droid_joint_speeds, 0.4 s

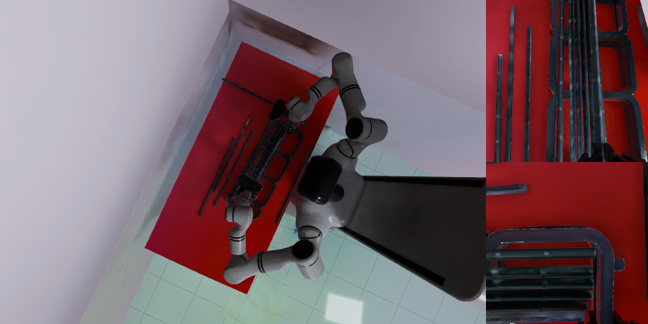R joints 32 74 -130 -117 -109 -90 248, 172 -234 48, -15 2 -99, -9 -100 0, 23. L joints -45 -83 108 111 99 101 -154, 242 126 136, -7 -23 -97, -100 8 5, 11. Camera 302 68 1326, 2 -4 -100, -91 -42 0

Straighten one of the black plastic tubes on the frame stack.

[0.01, 0.00, 0.00, -0.01, 0.00, -0.01, 0.02, 0.61, 0.00, 0.00, 0.00, 0.00, 0.00, 0.00, 0.00, 1.00]
